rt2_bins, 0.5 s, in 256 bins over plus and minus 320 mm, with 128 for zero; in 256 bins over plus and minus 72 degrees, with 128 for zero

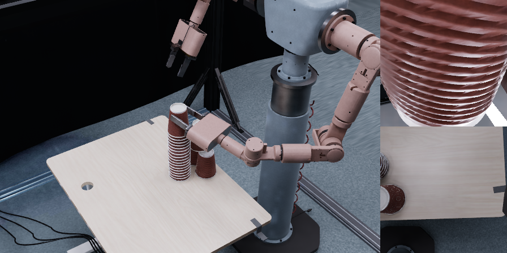R 403 -255 372, 47 0 -88, 1 -100 0, 82. L 503 -54 311, 34 -92 17, 94 35 0, 69. Camera 1288 1254 1414, -43 -67 -61, -84 54 0

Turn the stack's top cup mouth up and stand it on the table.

0 128 128 128 128 128 128 0 128 127 155 128 128 128 45
